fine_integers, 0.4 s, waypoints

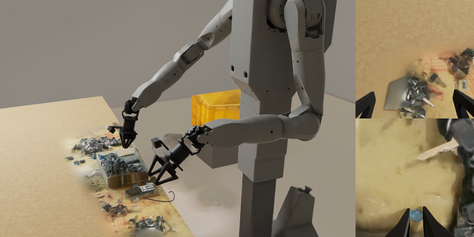R 554 -404 14, 21 1 -98, 9 -100 1, 15. L 595 279 187, 79 7 -61, -2 -99 -14, 89. Base. Head 0 57. Camera 942 1515 874, -31 -89 -34, -94 33 0
55394,-40422,1429,-31192,-1473,-3385,1502,59464,27909,18718,-27122,1294,-13311,8912,0,0,0,0,9944

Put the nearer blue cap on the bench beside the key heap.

55931,-40643,1424,-31202,-1459,-3506,2816,59455,27921,18722,-27131,1289,-13292,8912,-18,-2,4,0,9941
